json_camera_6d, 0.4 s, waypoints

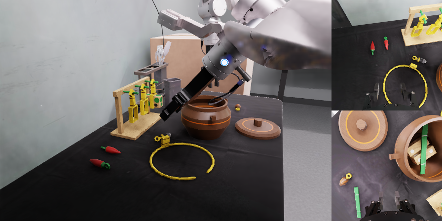R 174 -100 865, 7 96 26, -87 19 -45, 25. L 16 -1 528, -55 57 60, 53 -32 79, 49. Camera 364, -2 -93 -37
{"right": {"position": [0.174, -0.100, 0.865], "rotation": [0.486, 0.198, -0.851, -0.871, 0.189, -0.453], "gripper": 0.025}, "left": {"position": [0.016, -0.001, 0.528], "rotation": [-0.645, -0.754, 0.124, 0.526, -0.321, 0.787], "gripper": 0.049}}

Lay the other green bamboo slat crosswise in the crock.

{"right": {"position": [0.211, -0.103, 0.975], "rotation": [0.475, 0.233, -0.849, -0.879, 0.184, -0.441], "gripper": 0.026}, "left": {"position": [0.016, -0.001, 0.527], "rotation": [-0.645, -0.755, 0.123, 0.525, -0.321, 0.788], "gripper": 0.049}}
